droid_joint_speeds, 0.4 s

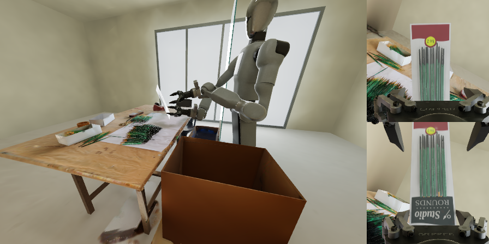R joints -25 76 -64 70 26 8 66, 630 39 141, 97 16 16, 8 -91 41, 80. L joints 57 -71 5 -111 -52 9 -52, 606 76 236, 97 -3 -24, 7 -90 42, 101. Camera 455 953 362, 4 -94 -34, -100 -5 0

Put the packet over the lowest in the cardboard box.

[0.00, 0.00, 0.00, 0.00, 0.00, 0.00, 0.00, 0.36, -0.07, -0.02, -0.02, 0.12, -0.03, -0.01, 0.06, 0.00]
